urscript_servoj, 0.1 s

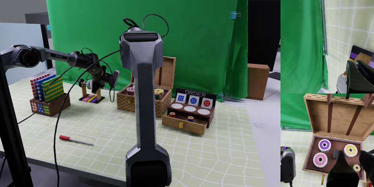R joints 26 111 -98 -26 39 34, 517 -119 221, 74 5 -67, 8 -100 1, 33. L joints -30 132 -106 47 46 31, 546 118 87, 66 22 -72, -74 4 -67, 9. Camera -370 -413 490, 87 31 -39, 34 -94 0
servoj([0.4575, 1.9358, -1.7173, -0.4459, 0.6757, 0.6001]) # right
rq_move(170) # right
servoj([-0.5199, 2.3111, -1.8539, 0.8138, 0.8024, 0.5470]) # left
rq_move(233) # left

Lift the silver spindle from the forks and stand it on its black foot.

servoj([0.4447, 1.8999, -1.6928, -0.2342, 0.8389, 0.3996]) # right
rq_move(169) # right
servoj([-0.5199, 2.2991, -1.8569, 0.8029, 0.8190, 0.5554]) # left
rq_move(255) # left
